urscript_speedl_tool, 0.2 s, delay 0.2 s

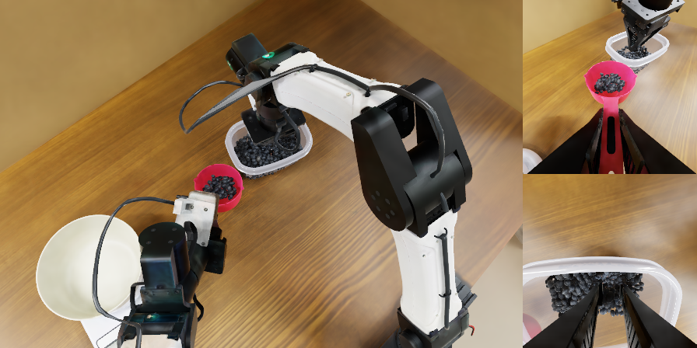R 21 690 413, 2 98 19, 91 -10 40, 20. L -94 661 226, 17 56 81, 98 0 -20, 19. Camera 745, 0 90 43, 100 0 0

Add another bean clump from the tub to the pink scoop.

speedl(in_tool([-0.066, -0.071, -0.031, 0.19, -0.24, -0.09]), a=5) # right
rq_move(203) # right
speedl(in_tool([0.000, 0.000, 0.000, 0.00, 0.00, 0.00]), a=5) # left
rq_move(255) # left
